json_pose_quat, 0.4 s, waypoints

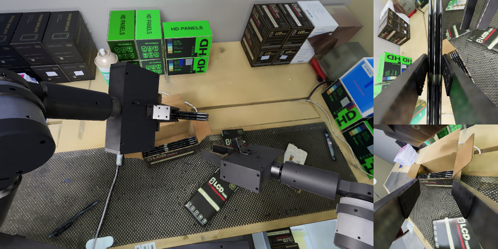R 489 -3 167, 45 70 -56, 43 -72 -55, 48. L 561 100 247, 33 -61 -72, -87 10 -48, 19. Camera 334 91 630, 46 -6 -89, -5 -100 4
{"right": {"position": [0.489, -0.003, 0.167], "rotation": [0.356, -0.874, -0.119, -0.308], "gripper": 0.048}, "left": {"position": [0.561, 0.100, 0.247], "rotation": [0.055, 0.561, -0.739, 0.370], "gripper": 0.019}}

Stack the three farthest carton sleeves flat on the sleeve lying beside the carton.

{"right": {"position": [0.468, -0.045, 0.192], "rotation": [0.478, -0.844, 0.057, -0.236]}, "left": {"position": [0.543, 0.072, 0.256], "rotation": [0.052, 0.473, -0.774, 0.418], "gripper": 0.000}}
